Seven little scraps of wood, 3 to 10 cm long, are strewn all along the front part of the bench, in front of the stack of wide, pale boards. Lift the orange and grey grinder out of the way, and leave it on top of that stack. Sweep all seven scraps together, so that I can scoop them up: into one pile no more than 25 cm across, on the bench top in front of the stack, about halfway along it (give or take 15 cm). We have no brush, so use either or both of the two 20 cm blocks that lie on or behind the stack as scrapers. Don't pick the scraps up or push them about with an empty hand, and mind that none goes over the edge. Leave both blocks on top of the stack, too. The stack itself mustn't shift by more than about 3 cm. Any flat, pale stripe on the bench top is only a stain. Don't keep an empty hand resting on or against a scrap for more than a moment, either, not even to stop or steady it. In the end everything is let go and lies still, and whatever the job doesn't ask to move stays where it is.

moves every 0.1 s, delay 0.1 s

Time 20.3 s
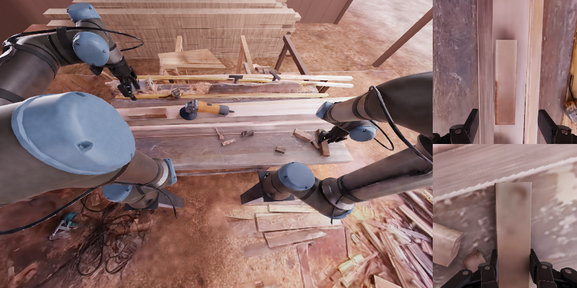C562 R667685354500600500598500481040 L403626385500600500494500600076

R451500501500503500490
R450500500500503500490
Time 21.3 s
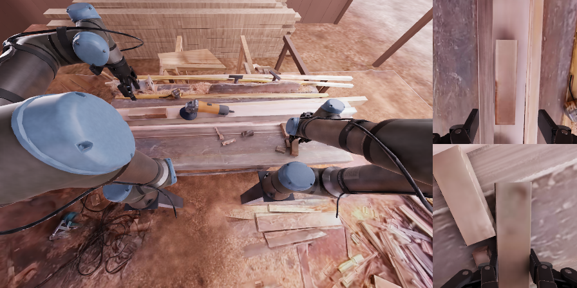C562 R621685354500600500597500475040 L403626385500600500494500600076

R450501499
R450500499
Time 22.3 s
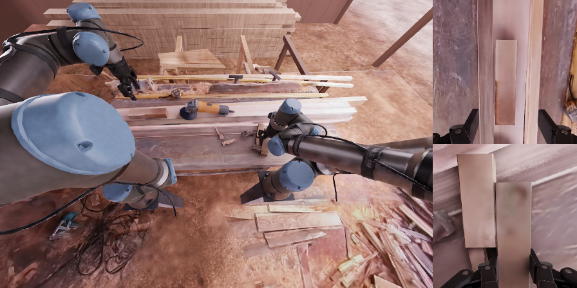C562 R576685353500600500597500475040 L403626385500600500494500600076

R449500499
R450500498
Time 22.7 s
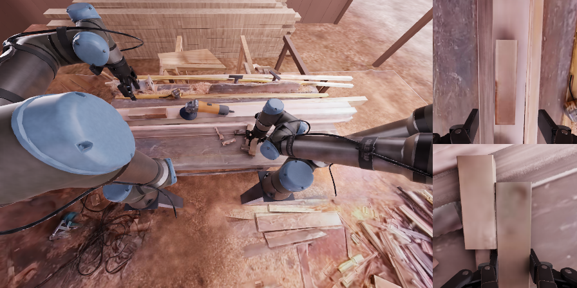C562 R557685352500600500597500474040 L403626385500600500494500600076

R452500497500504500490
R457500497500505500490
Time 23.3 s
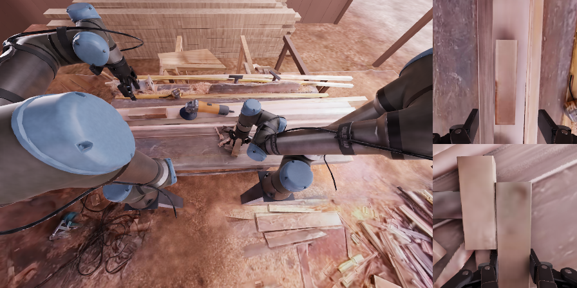C562 R535685350500600499594500465040 L403626385500600500494500600076

R474500498500504500490
R479500498500503500490
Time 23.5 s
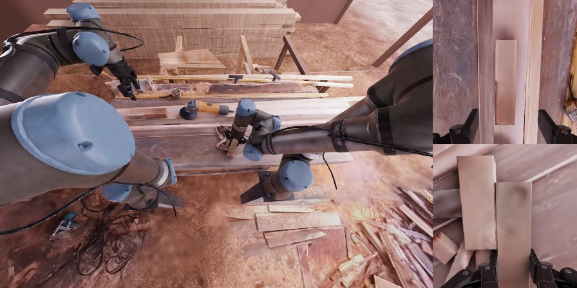C562 R530685350500600499593500463040 L403626385500600500494500600076

R481500498501503500490
R493496497
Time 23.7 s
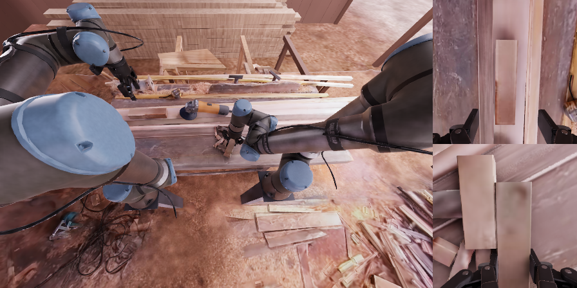C562 R527685349500600499592499461040 L403626385500600500494500600076

R502491497
R514478497500504500490
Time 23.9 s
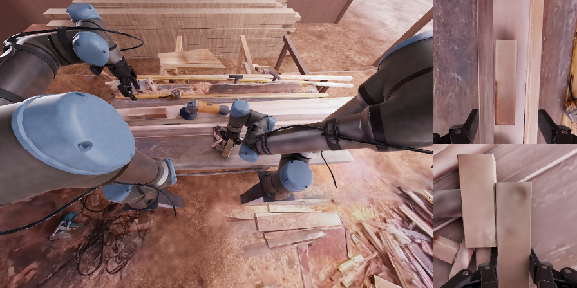C562 R526684349500600500592500460040 L403626385500600500494500600076

R520469498500507500490
R527454500500514500490
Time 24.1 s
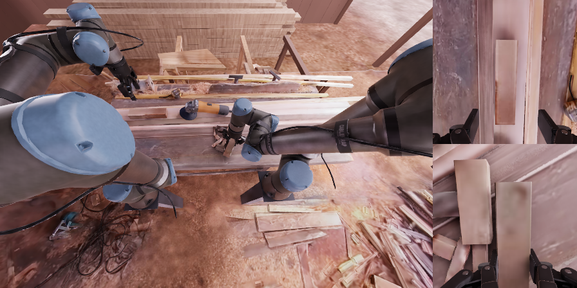C562 R530679348500600500590500457040 L403626385500600500494500600076

R531445502500517501490
R537442511500523501490
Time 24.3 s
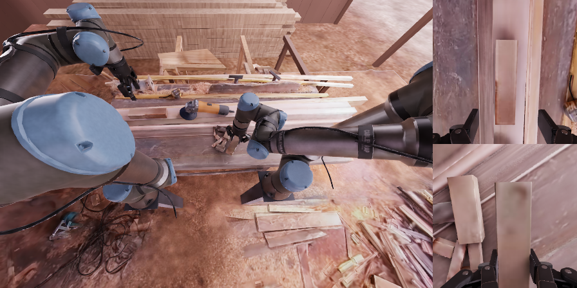C562 R535669349500600500585500448040 L403626385500600500494500600076

R540445520500526501490
R542462538500530500490
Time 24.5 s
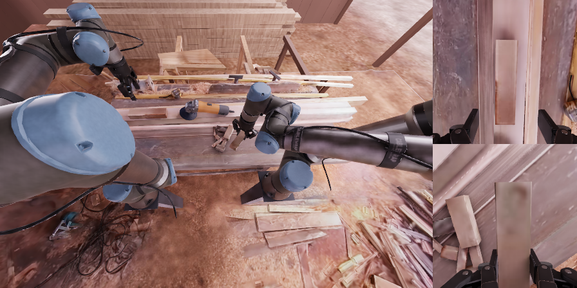C562 R543659352500600500576500435040 L403626385500600500494500600076

R541475549500531500490
R540491560500531499490
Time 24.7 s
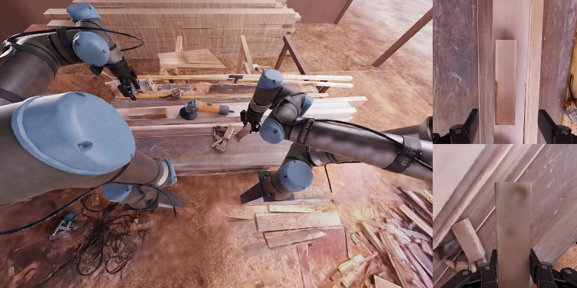C562 R550654360500600500561500421040 L403626385500600500494500600076

R537496563500531500490
R536501565500530500490
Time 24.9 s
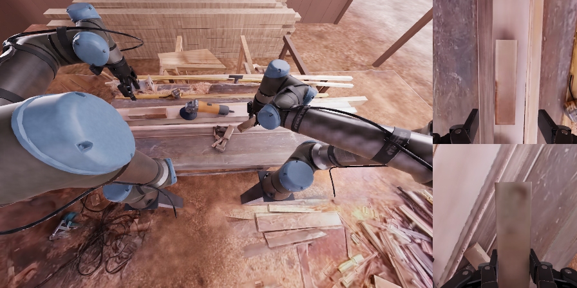C562 R557652372500600500545500411040 L403626385500600500494500600076

R535501564500530500490
R530503555500526500490
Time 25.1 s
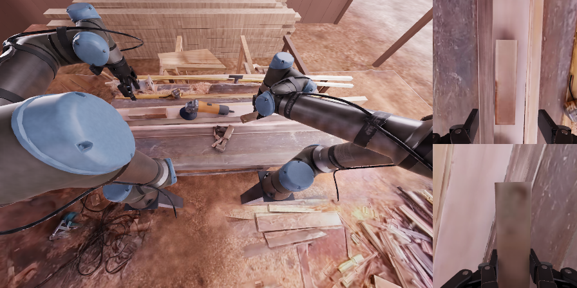C562 R563652384500600500527500404040 L403626385500600500494500600076

R526507546500522500490
R515512526500513500490
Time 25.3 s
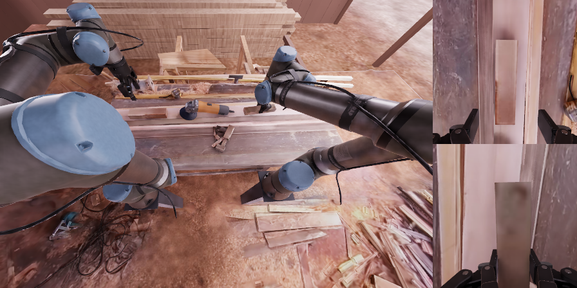C562 R567653391500600500515500401040 L403626385500600500494500600076

R507515513500506500490
R501510502
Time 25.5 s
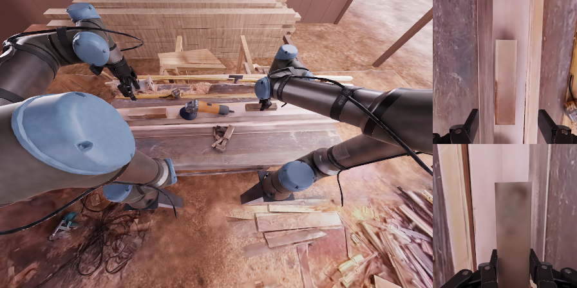C562 R569656396500600500507500400040 L403626385500600500494500600076

R501505500
hold
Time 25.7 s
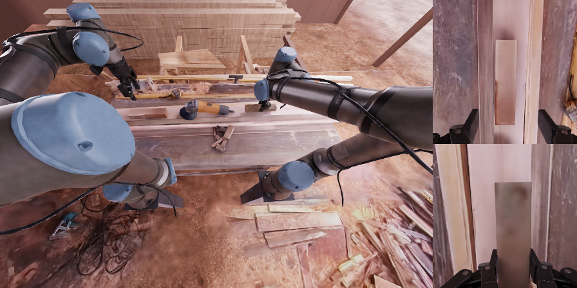C562 R570657396500600500507500400040 L403626385500600500494500600076

hold
R500505500
R500509500
R500511500
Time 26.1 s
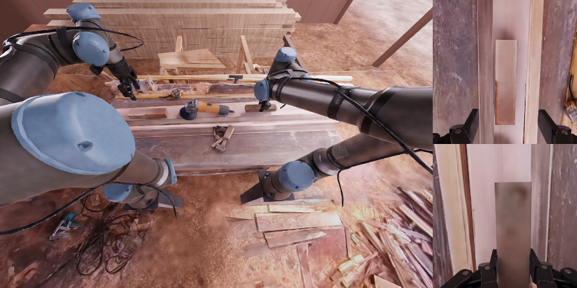C562 R570658396500600500507500400040 L403626385500600500494500600076

R500511499
R500510499
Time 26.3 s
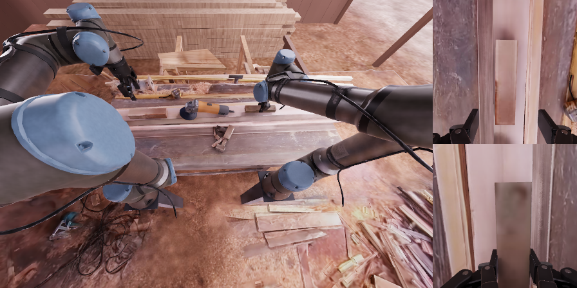C562 R570660396500600500507500400040 L403626385500600500494500600076

R500509500
R500505500500500500520
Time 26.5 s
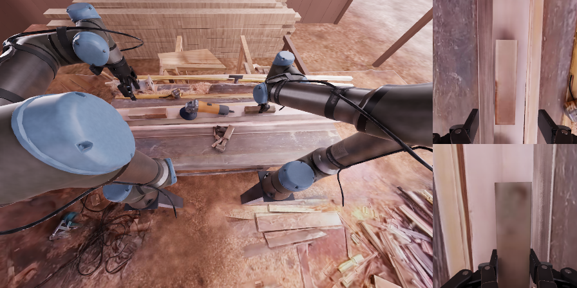C562 R570661396500600500507500400040 L403626385500600500494500600076

R500503500500500500520
R500501499500500500520
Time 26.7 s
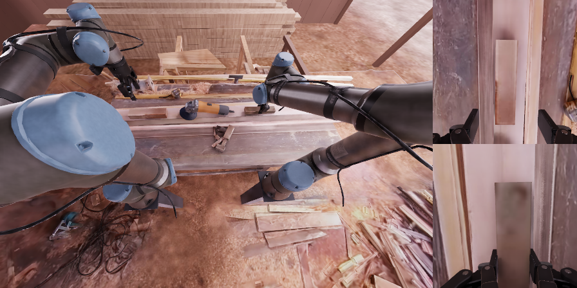C562 R570662396500600500507500400046 L403626385500600500494500600076

R500501500500500500514
R500495500
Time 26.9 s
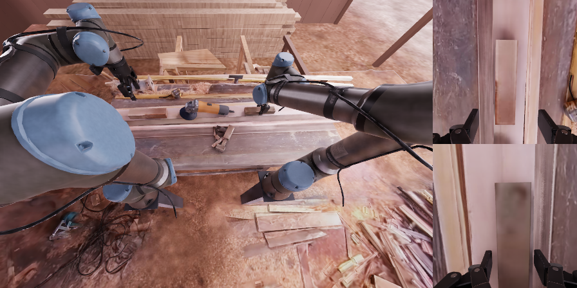C562 R570662396500600500507500400060 L403626385500600500494500600076

R500489500
R500473500
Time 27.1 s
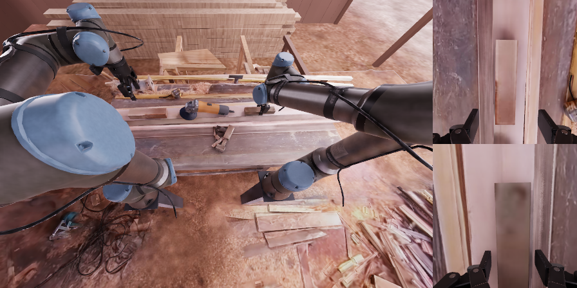C562 R570660396500600500507500400060 L403626385500600500494500600076

R500461500
R499445501
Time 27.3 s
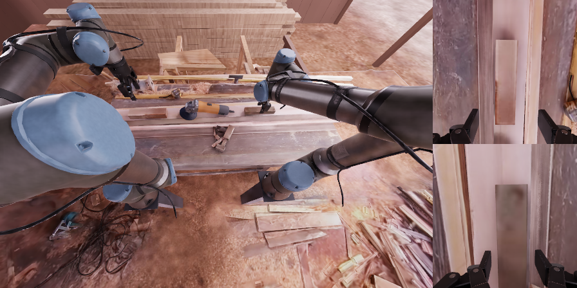C562 R570654396500600500507500400060 L403626385500600500494500600076

R499437500
R499440500
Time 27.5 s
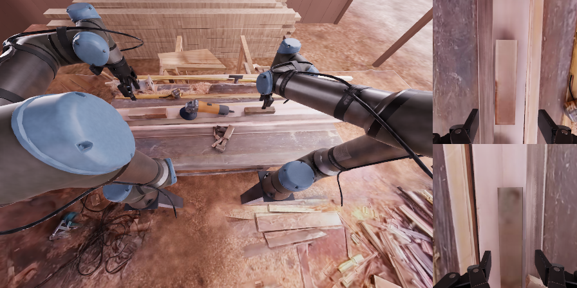C562 R570646396500600500507500400060 L403626385500600500494500600076

R500448500
R500465501
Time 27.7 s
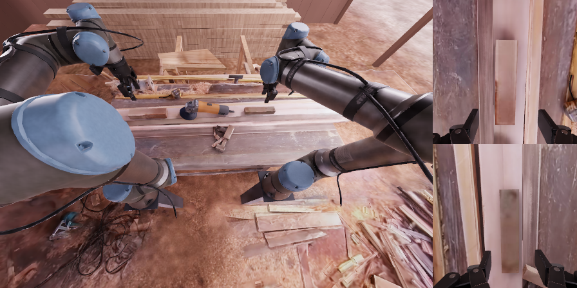C562 R570633396500600500507500400060 L403626385500600500494500600076

R500475501
R500490500
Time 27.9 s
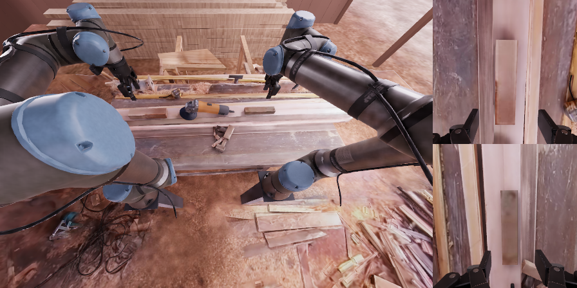C562 R570629396500600500507500400060 L403626385500600500494500600076

R500495500
hold
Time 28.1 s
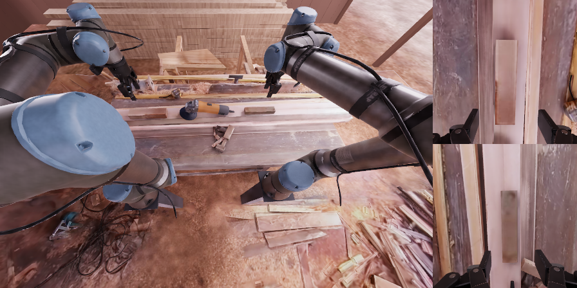C562 R570627396500600500507500400060 L403626385500600500494500600076

hold
hold
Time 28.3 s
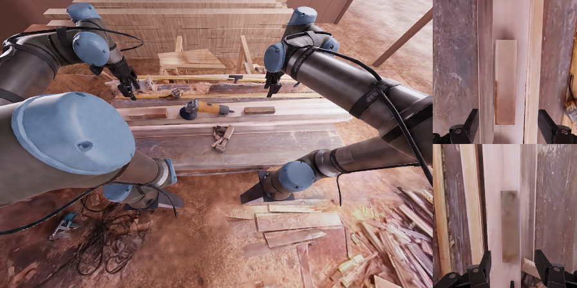C562 R570627396500600500507500400060 L403626385500600500494500600076

hold
hold
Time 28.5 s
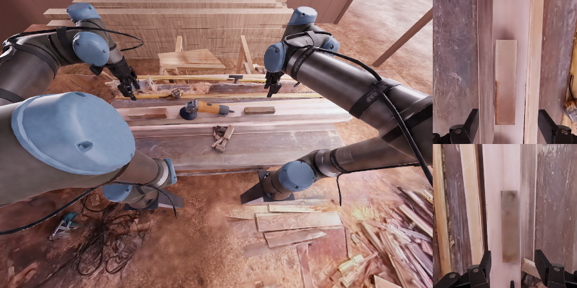C562 R570627396500600500507500400060 L403626385500600500494500600076

hold
hold
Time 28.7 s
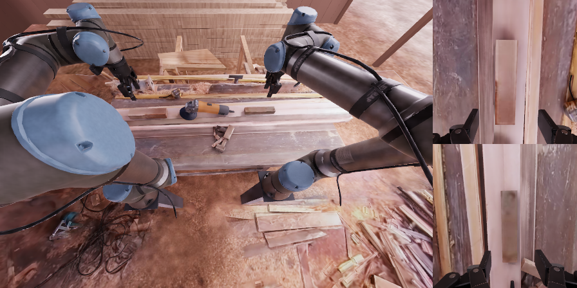C562 R570627396500600500507500400060 L403626385500600500494500600076

hold
hold
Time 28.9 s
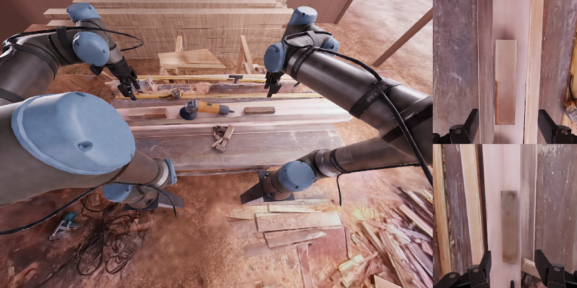C562 R570627396500600500507500400060 L403626385500600500494500600076

hold
hold
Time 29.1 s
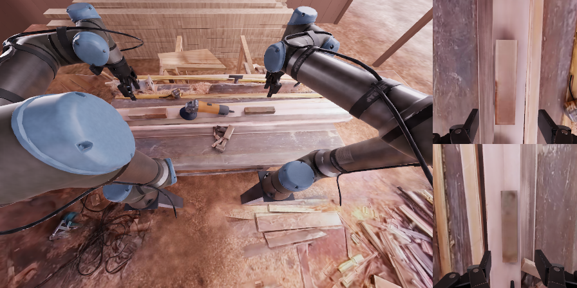C562 R570627396500600500507500400060 L403626385500600500494500600076

hold
hold
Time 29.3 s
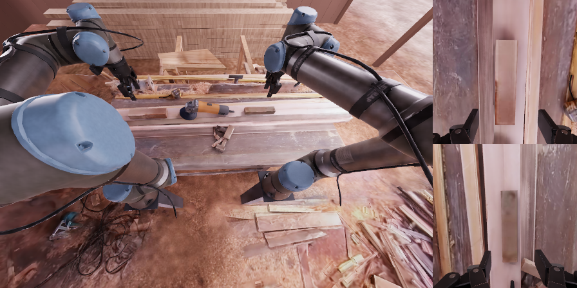C562 R570627396500600500507500400060 L403626385500600500494500600076

done
